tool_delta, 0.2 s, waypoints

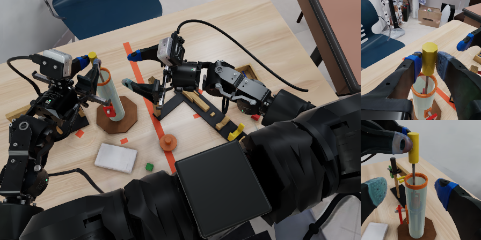R -113 548 373, -99 0 13, 13 0 99, 57. L -180 523 378, 38 16 91, 92 0 -38, 16. Camera 798, 0 91 42, 100 0 0

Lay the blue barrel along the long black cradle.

R500500500500500500499 L500500500500500500484
